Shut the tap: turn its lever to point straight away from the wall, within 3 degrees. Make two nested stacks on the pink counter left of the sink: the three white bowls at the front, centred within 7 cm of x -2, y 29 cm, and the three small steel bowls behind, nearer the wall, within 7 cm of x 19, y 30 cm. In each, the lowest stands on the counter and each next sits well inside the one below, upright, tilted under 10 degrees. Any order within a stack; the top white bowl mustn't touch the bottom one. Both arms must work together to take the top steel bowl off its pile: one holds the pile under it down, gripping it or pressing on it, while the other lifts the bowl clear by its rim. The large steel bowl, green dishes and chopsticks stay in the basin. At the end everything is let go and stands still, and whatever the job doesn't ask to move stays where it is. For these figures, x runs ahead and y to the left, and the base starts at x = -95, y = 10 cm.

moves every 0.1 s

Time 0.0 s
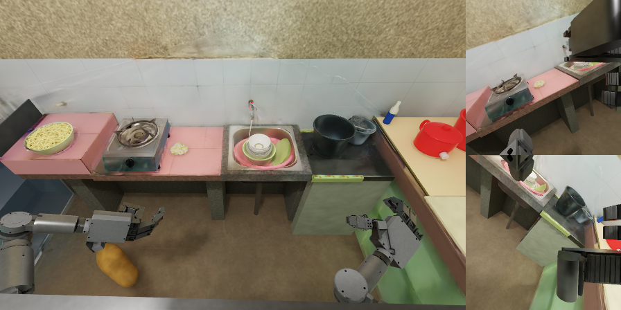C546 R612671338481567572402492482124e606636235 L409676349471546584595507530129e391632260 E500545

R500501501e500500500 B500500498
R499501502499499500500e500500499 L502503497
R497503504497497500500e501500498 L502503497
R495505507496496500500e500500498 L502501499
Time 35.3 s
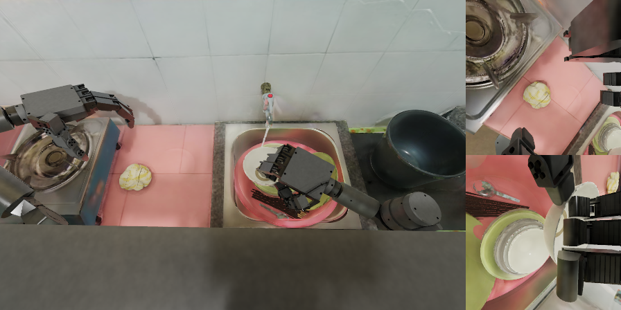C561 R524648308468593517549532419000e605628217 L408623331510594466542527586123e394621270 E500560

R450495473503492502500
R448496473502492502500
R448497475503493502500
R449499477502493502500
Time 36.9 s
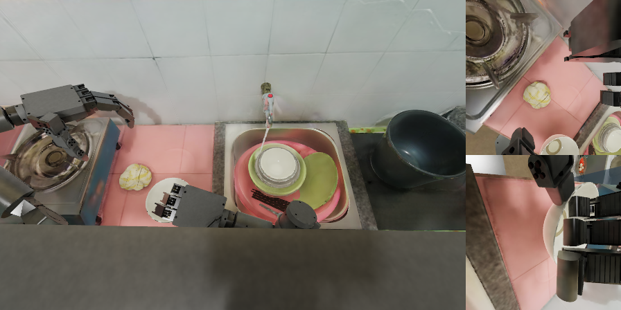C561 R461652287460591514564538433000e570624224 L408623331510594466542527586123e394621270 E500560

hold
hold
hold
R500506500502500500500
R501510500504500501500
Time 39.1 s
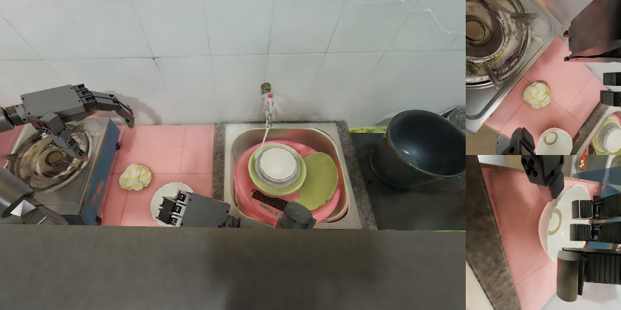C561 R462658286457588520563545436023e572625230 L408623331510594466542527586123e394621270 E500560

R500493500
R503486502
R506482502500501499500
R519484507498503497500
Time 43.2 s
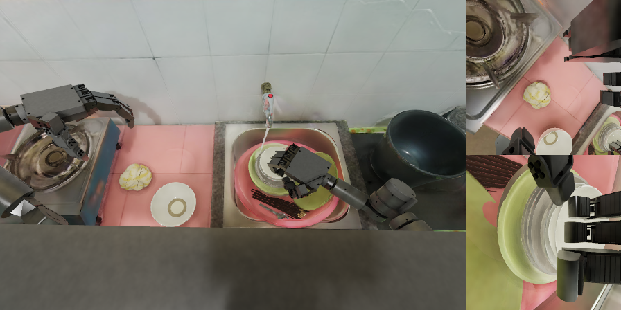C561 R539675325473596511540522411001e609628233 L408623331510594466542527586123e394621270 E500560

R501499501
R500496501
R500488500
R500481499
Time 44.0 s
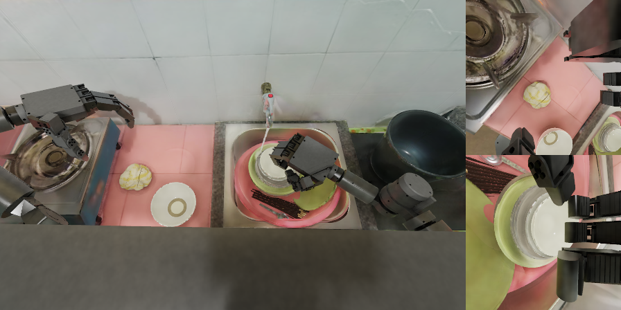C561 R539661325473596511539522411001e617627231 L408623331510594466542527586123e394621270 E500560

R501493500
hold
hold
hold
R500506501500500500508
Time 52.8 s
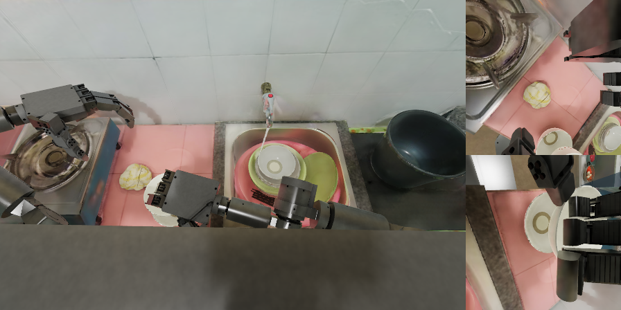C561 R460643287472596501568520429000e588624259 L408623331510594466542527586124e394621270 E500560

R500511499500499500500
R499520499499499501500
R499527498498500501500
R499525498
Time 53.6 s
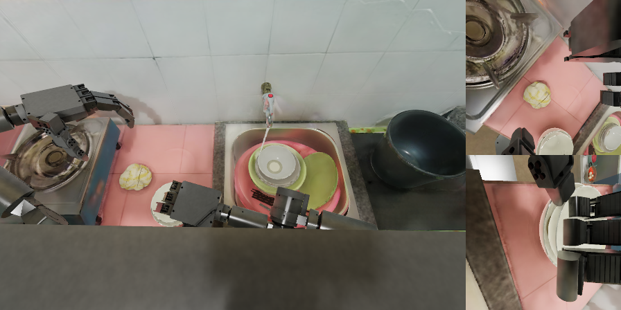C561 R460660287470596498568519429000e585625254 L408622331510594466542527586124e394621270 E500560

R499506500e496502491
R500501501501500500514
R501496500500500500509
R501495500500500500510
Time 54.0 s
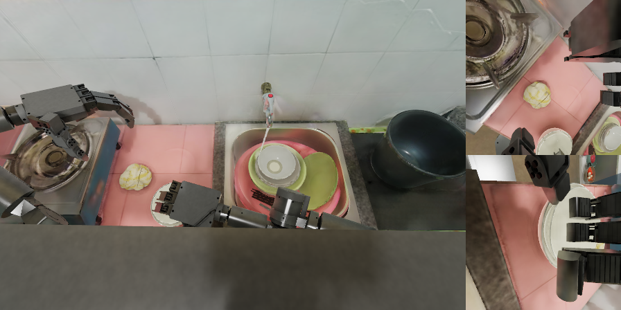C561 R460659287470595499567520429011e584625252 L408622331510594466542527586124e394621270 E500560

R500495500500500500507
R500496500500500500512
R500496501500500500510
R501498501
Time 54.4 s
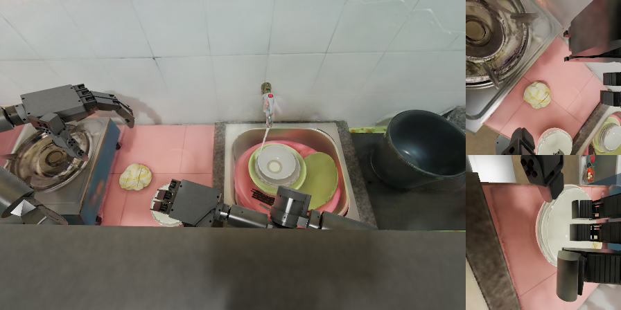C561 R460657287470595499567520429023e585625253 L408622331510594466542527586124e394621270 E500560

hold
hold
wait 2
R500496500
R500492500
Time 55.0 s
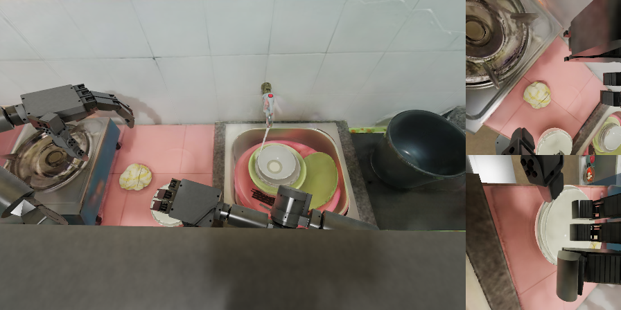C561 R460655287470595499567520429023e586625253 L408622331510594466542527586124e394621270 E500560

R503486501
R506482502
R520485506500502500500
R533489509501504499500
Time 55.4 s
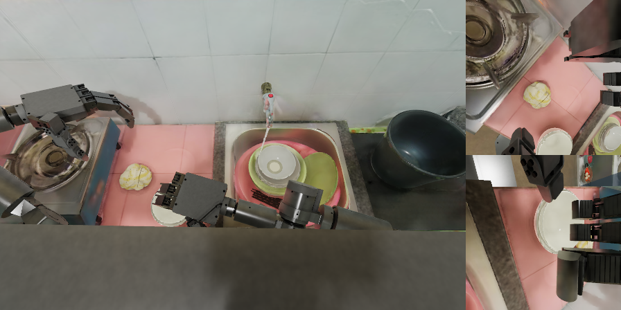C561 R466648289470595500566521428023e593625255 L408622331510594466542527586124e394621270 E500560

R547499513502505499500
R558506516502506500500
R561510518501506499500
R560511518501506499500
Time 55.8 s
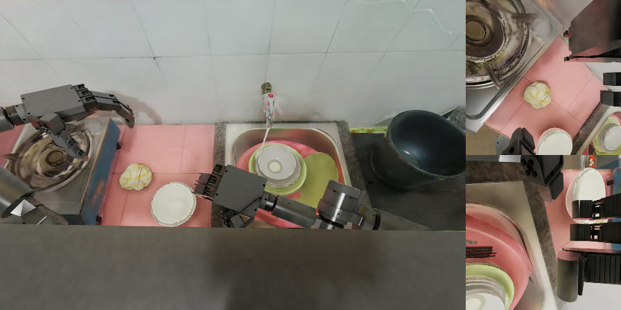C561 R490650296471595505560522423023e612626251 L408623331510594466542527586124e394621270 E500560

R555512520501506500496
R549513521501505500500
R544514524501505500500
R540514525500506500500e515497485
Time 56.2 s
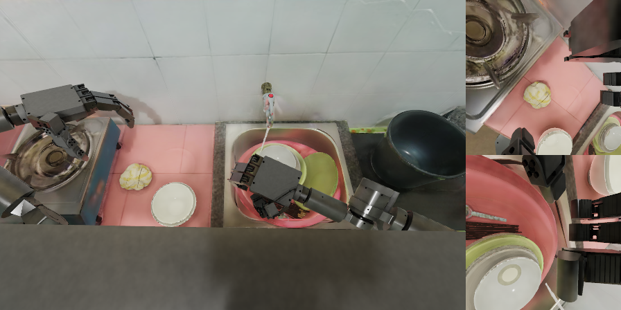C561 R511655305471595508552523418019e625624245 L408623331510594466542527586124e394621270 E500560

R538514525500506500500e511498486
R538515526501506499500
R538515526500506499500
R537515526500505500500
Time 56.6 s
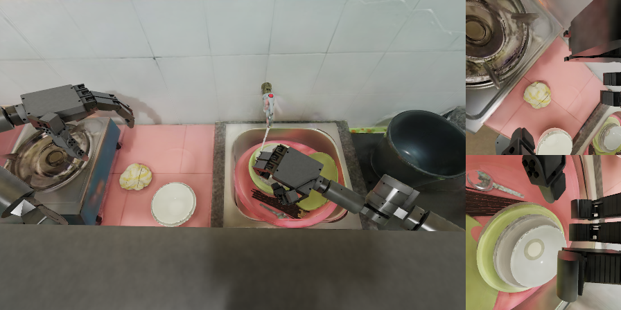C561 R528662316472595511545523414019e629623241 L408622331510594466542527586124e394621270 E500560

R533513523500505500500
R529511519500504500500
R520508514500503500500
R512505509e496502496
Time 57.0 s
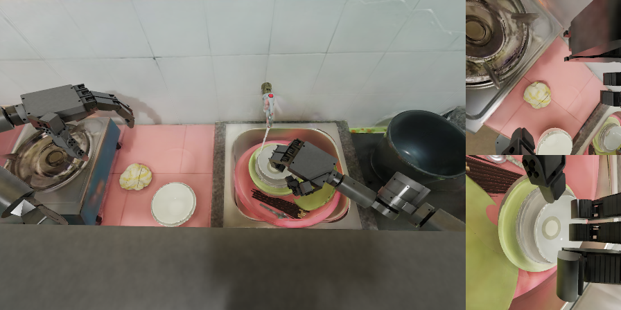C561 R540666324473596512540522411019e631622240 L408622331510594466542527586124e394621270 E500560

R505501503e496502496
R501500502
hold
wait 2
R499505500
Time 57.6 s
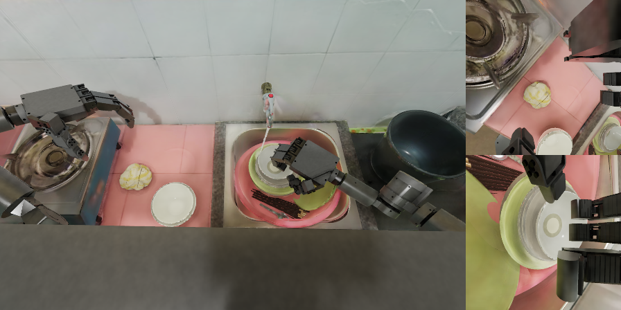C561 R540666324473596512540522411019e629622240 L408622331510594466542527586124e394621270 E500560

R498509501
R497513503
R497516503
R498515501
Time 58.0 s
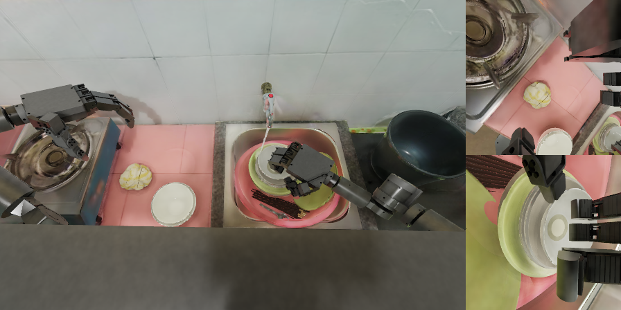C561 R539672325473596511540522411019e626624240 L408622331510594466542527586124e394621270 E500560

R499513501
R500509500
R500506500
R500505500500500500493
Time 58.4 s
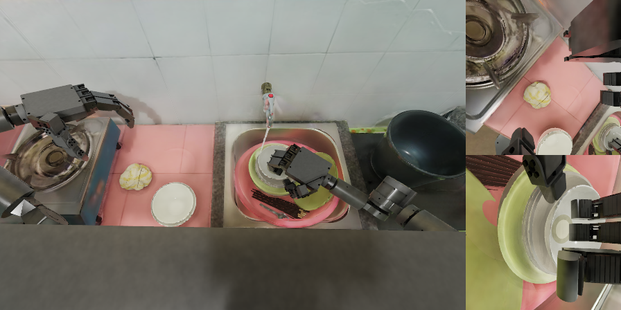C561 R539676325472595512540522411016e623625241 L408622331510594466542527586124e394621270 E500560

R499504500500501500493
R499505500500500500496
R499505500
R500505499
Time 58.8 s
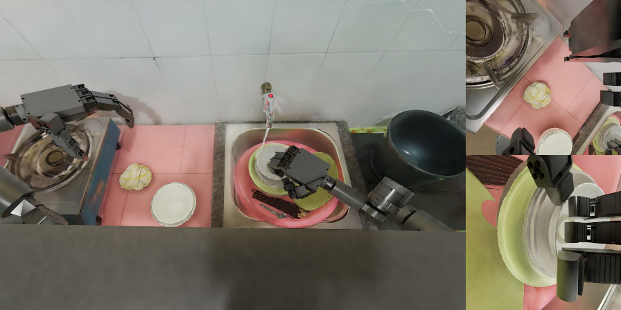C561 R539677325472595512540523411002e621625241 L408622331510594466542527586124e394621270 E500560

R500504500
R500503501
hold
R501499500
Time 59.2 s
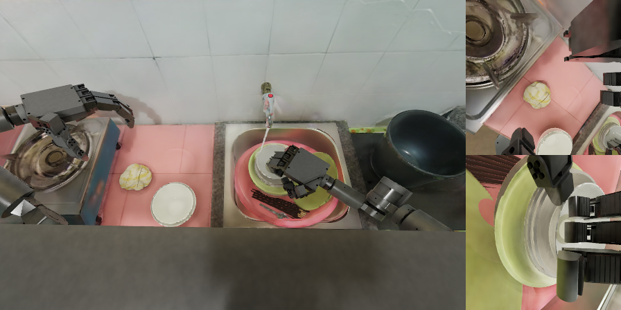C561 R538677325472595512540523411002e621625242 L408622331510594466542527586124e394621270 E500560

R501497500
R500491500
R500485500
R500479500
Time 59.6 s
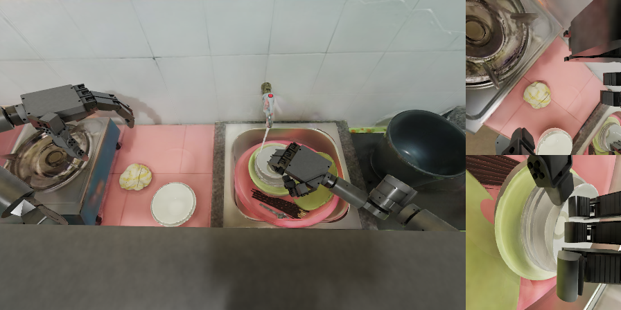C561 R539673325473595512540523411002e624624241 L408622331510594466542527586124e394621270 E500560

R501475500
R501474500
R501474500
R500481500e509497498
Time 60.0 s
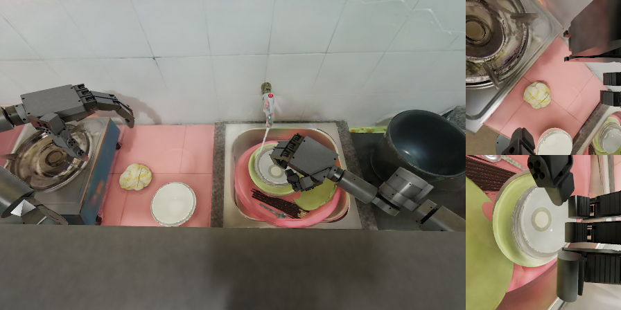C561 R539661325472595512540523411002e631622241 L408622331510594466542527586124e394621270 E500560

R500488501e504499498
R501494501
hold
hold
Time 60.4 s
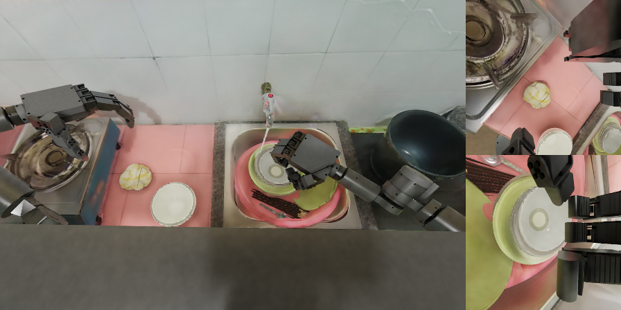C561 R539659325472595512540523411002e631621240 L408622331510594466542527586124e394621270 E500560

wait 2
R501505498500501500506
R501510497500500500507
R502517494500500500512
R503522492500500500510
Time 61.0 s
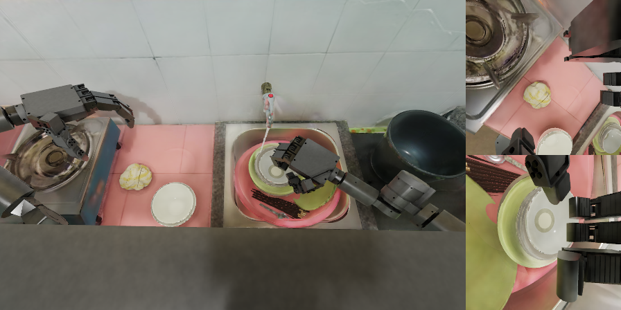C561 R540665324473595512540523411011e629623238 L408622331510594466542527586124e394621270 E500560

R503522492500500500510
R502519494500500500507
R500515497
R500512499
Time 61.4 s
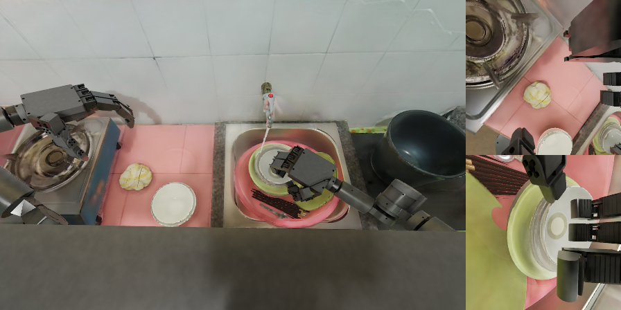C561 R540673321473596512540522411018e625624236 L408622331510594466542527586124e394621270 E500560

R500509500
R500506500
R500503500
hold
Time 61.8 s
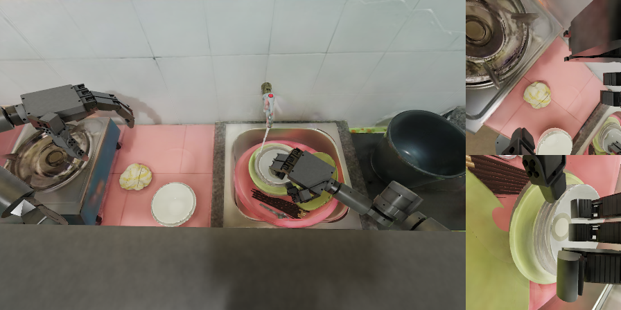C561 R540675321473596512540522411018e624625236 L408622331510594466542527586124e394621270 E500560

hold
hold
R499501500500500500495
R499502500500500500495
R500502501
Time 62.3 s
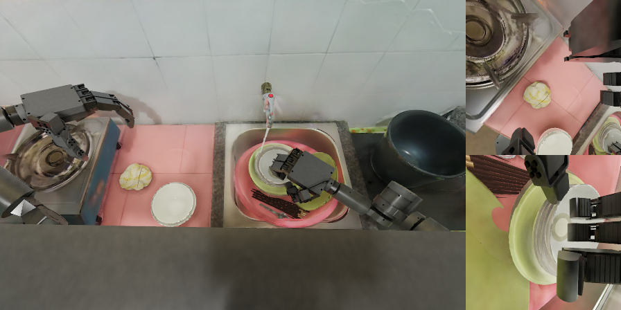C561 R540675321473596512540522411012e623625236 L408622331510594466542527586124e394621270 E500560

R500503501500500500496
R500503500
R499503500
R499503500
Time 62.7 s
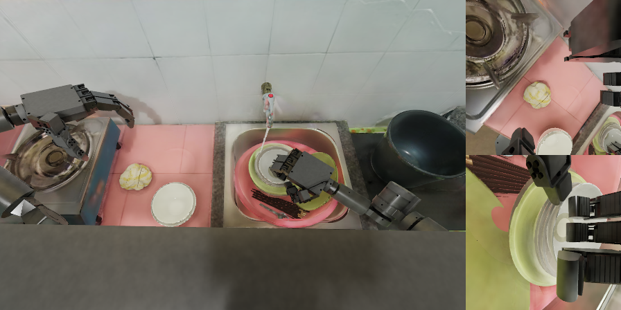C561 R540676321473596512540522411006e623625236 L408622331510594466542527586124e394621270 E500560

hold
R500502500
R500503500
R499503500
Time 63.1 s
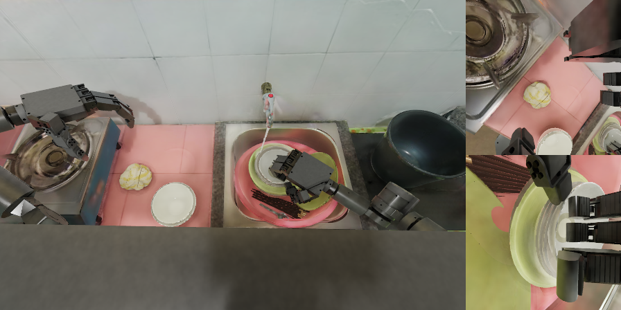C561 R540677321473596512540522411006e622625236 L408622331510594466542527586124e394621270 E500560

R499502500
R500501500500500500493
R501502500500500500493
hold
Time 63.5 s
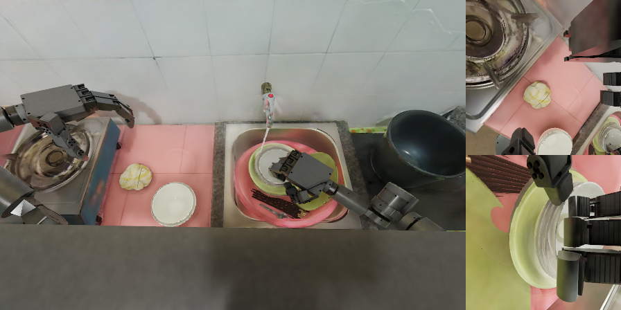C561 R540677321473595512540522411000e622625237 L408622331510594466542527586124e394621270 E500560

hold
hold
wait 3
R500498500
R500496500
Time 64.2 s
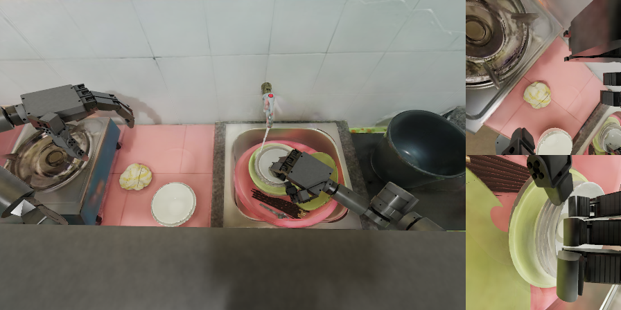C561 R540677322473595512539522411000e622625237 L408622331510594466542527586124e394621270 E500560

R500493500
R499490500
R500492500
R500495500
